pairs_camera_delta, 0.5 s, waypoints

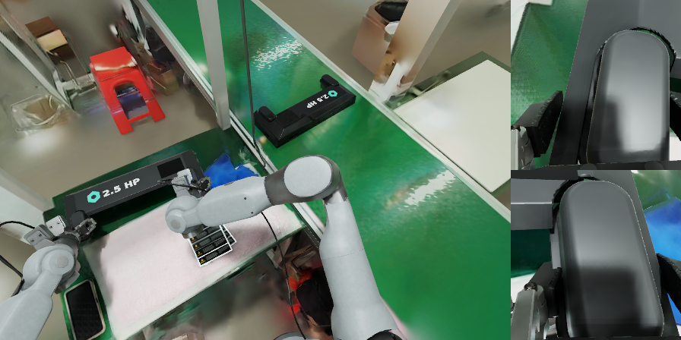R -211 40 996, -6 -24 97, 94 -34 -3, 68. L -578 190 899, -35 -9 93, 78 -58 23, 74. Camera 939, 0 -54 -84

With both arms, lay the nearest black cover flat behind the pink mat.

R: position x=-60 y=-21 z=+32 rotation rx=+0.0 ry=-0.1 rz=+0.6 grip=-40 | L: position x=-55 y=-13 z=+26 rotation rx=+0.1 ry=-0.2 rz=-0.3 grip=-40
